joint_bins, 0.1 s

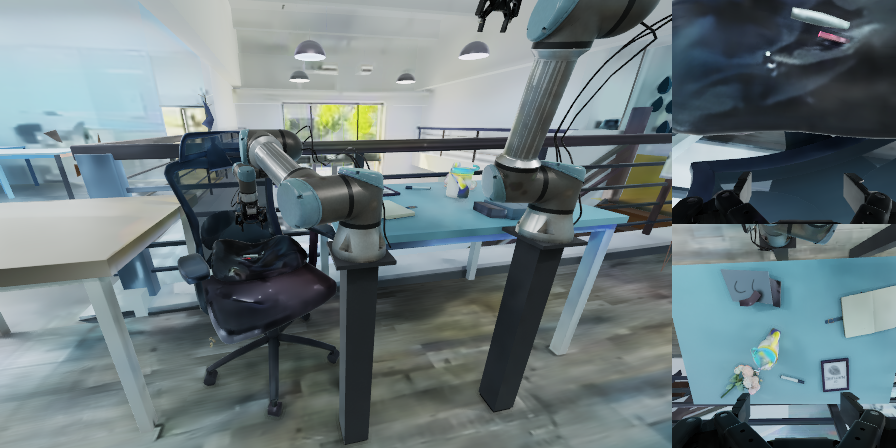R joints 74 -104 54 -57 -87 -15, 350 -262 664, 29 -3 -96, 2 100 -3, 87. L joints 110 -14 35 56 92 190, 652 677 -142, 22 4 -98, -16 99 0, 88. Camera -661 506 350, 92 -18 -34, -19 -98 0

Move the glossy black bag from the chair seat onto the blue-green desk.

128 128 128 128 128 128 255 128 130 128 126 128 128 255
